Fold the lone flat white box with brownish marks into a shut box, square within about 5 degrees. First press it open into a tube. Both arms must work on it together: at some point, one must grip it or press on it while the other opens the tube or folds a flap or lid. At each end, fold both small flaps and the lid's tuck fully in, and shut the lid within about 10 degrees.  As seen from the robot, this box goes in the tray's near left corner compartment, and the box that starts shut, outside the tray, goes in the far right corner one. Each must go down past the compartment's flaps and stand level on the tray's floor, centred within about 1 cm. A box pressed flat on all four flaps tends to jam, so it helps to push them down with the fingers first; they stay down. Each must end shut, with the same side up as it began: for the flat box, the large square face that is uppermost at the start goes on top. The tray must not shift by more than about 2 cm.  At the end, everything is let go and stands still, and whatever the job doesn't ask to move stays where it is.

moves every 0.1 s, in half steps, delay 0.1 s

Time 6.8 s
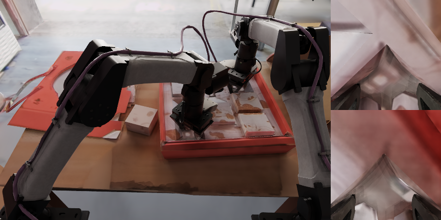C546 R565639413501600499566500575059 L517639363499600501575501434059

R500494500 L498502496
R498494500 L498502496
R498494502 L496500499
R498496502
R499496504
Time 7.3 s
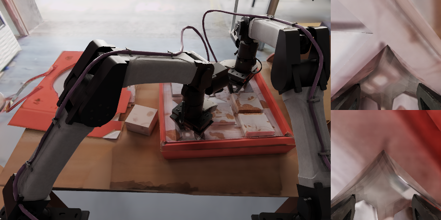C546 R565638412501600499566500575059 L517639363499600500575501434059

hold
hold
hold
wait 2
R500460500 L500456500
R500416500 L500412500
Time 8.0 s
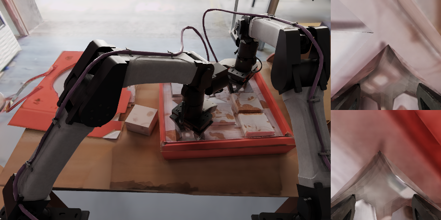C546 R565636413501600500566499575059 L517639362498600499575501434059

R500382498 L502372502
R502386482500500500500 L509348507
R505458461486500500500 L502388504
R507528439468500498500 L496438499
R506542449469500498500 L489484493
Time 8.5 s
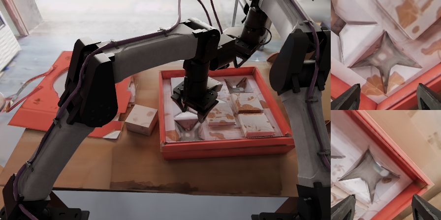C546 R565611417500599514566490574059 L517619363498600500575501434059

R503540461475500497500 L498490500
R502534469480500498500 L507486507
R503528477484500498500 L511484511505500493500
R502524480486500500500 L513484510505500493500
R504522479486500500500 L513486510505500493500
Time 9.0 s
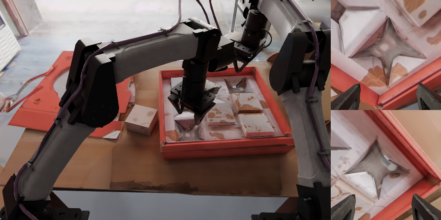C546 R565613415500600509566493575059 L516618362496600498575502434059

R502522480486500500500 L509492505
R502522480486500500500 L502500502
R502518480488500499500
R502508480490500499500
R500500482492500499500
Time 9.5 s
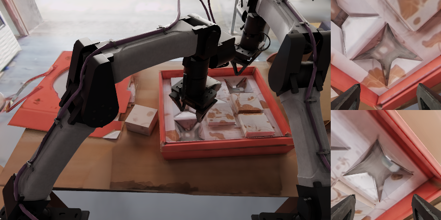C546 R565617414501600504566496575059 L517617362498600499575501434059

R501490488
R501490490
R502494486
R502498484492500499500
R502500482492500499500
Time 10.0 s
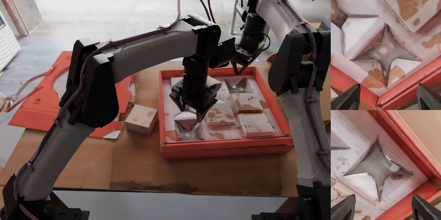C546 R565616415501600507566495575059 L517617363498600499575501434059

R502500482492500499500
R502502482492500499500
R502502482492500499500
R502502482492500499500
R502502482492500499500
R502502482492500499500
R502502482492500499500
R502502482492500499500
R502500482492500499500
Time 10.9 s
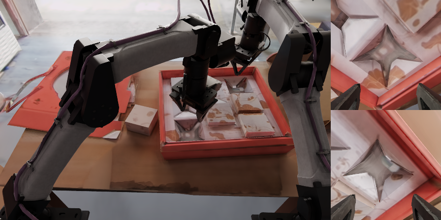C546 R565617415501600506566495575059 L517617363498600500575501434059

R502496484494500499500
R502496484494500499500
R502496486494500501500
R502496486494500501500
R502496486494500501500
R474494473496496502500 L472492501506496497500
R449492462497492506500 L442484501509492495500
R425484461503490510500 L422464506515488490500
R428468507522492511500 L455438526522490481500
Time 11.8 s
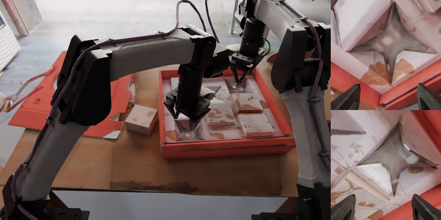C546 R562619403502600491564506577059 L508623358492600495576503435059

R421466528532492516507 L460428537529488476500
R420474540536494518507 L452442532528488480500
R410482535539494519505 L426454521525486487500
R420482554543496519500 L449456526523488487500
R412480557545494521505 L449452528524488485506
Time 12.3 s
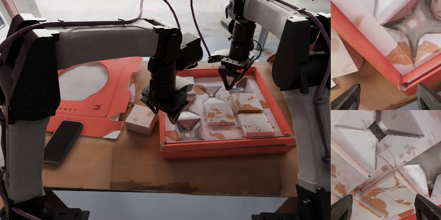C546 R550617394498599488559511580066 L495615360500600505581503442059

R409478560545494523500 L443452527524488485506
R399480549543494523500 L422454520525486487500
R412478555543496523500 L444454523523490489500
R408478554543496525500 L447452525525490489500
R406476554543496525500 L442456523525492489500
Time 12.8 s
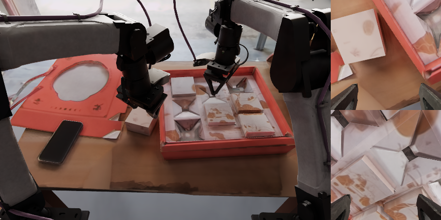C546 R539616390494599491554511583070 L484610362505599514585503448064

R395478547542494527500 L418458518525488489500
R406478552541494525500 L438456520521490491500
R401478548542494527508 L442452521523492489505
R399478549542496529508 L440458519523492491505
R388478542540494531500 L419462514523488491500
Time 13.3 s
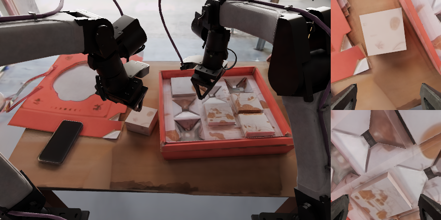C546 R529616385491599493550511586077 L470606363508597522589503455068

R399476549540494529500 L439460516521492491500
R395478547540494531500 L442458517523494491500
R393480545540496531500 L440460518523494491500
R382480539538494534500 L421462514523490491500
R393474545538494532500 L445462511519494492500
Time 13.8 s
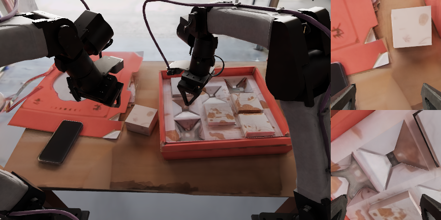C546 R517617380487599495544510589077 L454602363508595531593504464068

R389474544539494536507 L449460512521496491505
R384476540537494536507 L445464513521496489505
R375476534537494538500 L429464513521492489500
R363474529537492540500 L431458515525490489500
R358476526537492540500 L440458518527494489500
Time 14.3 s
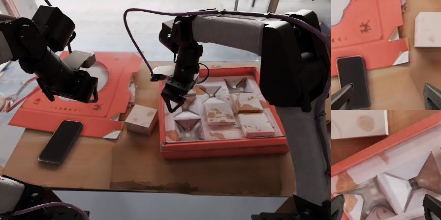C546 R504619374481598497538510592083 L440597364509591540596503473073

R360474527535492542500 L446462519527494489500
R361486529535492542507 L444462523533494492500
R362500527533492542507 L445460527544494495500
R381502533531496539500 L461460525542496497500
R400494542528498535500 L462456535548496498506
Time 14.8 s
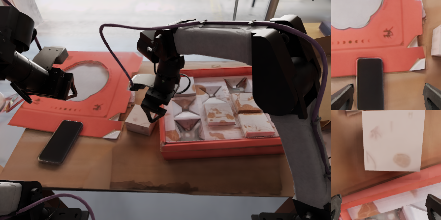C546 R490621368475597500531508595089 L427595365508585552598502482073

R420488552526500533500 L461452545554494499506
R430488557524502531500 L456454550558488499505
R434488554524502529500 L456448552564486500500
R436488554524502529500 L459440557568486500500
R436488554524502527500 L457434558571486501500
